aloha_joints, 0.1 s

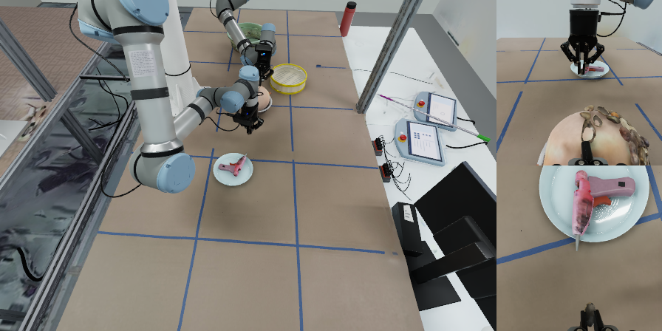R joints 35 -78 115 -88 113 171, 378 -299 98, 1 1 -100, -96 28 -1, 12. L joints -34 -130 -68 -181 -127 -6, 417 -2 146, -10 -85 -52, -99 12 0, 0. Camera 422 -1139 995, -3 58 -82, 100 6 0
[-0.593, -2.263, -1.190, -3.162, -2.224, -0.109, 0.00, 0.606, -1.364, 2.015, -1.538, 1.979, 2.978, 0.14]

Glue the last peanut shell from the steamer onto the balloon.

[-0.593, -2.263, -1.190, -3.162, -2.224, -0.109, 0.00, 0.577, -1.190, 2.063, -1.738, 1.949, 2.879, 0.00]
